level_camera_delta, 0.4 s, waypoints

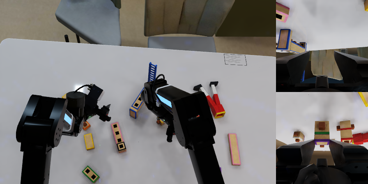R 182 935 379, 63 75 -20, 24 5 97, 31. L -135 944 499, 46 60 66, -83 2 56, 54. Camera 1023, 1 86 50, 100 -1 0

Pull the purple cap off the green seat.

R465456505484499549469 L537488462513526490501
